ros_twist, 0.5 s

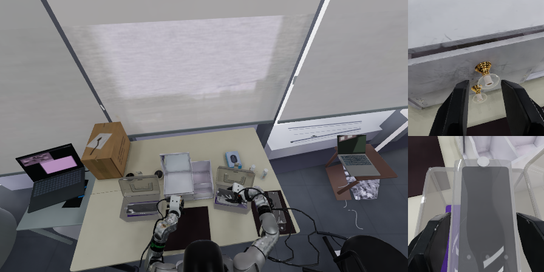R 355 -147 102, 26 80 -55, 96 -28 5, 56. L 348 115 84, 84 -20 -50, -23 -97 1, 28. Camera -46 6 1071, 65 -4 -76, -7 -100 0

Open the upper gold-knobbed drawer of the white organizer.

right_twist: {linear: {x: 0.009, y: 0.012, z: -0.082}, angular: {x: -0.25, y: 0.04, z: -0.02}}
right_gripper: {position: 0.039}
left_twist: {linear: {x: -0.040, y: -0.005, z: 0.001}, angular: {x: -0.02, y: -0.07, z: -0.08}}
left_gripper: {position: 0.003}
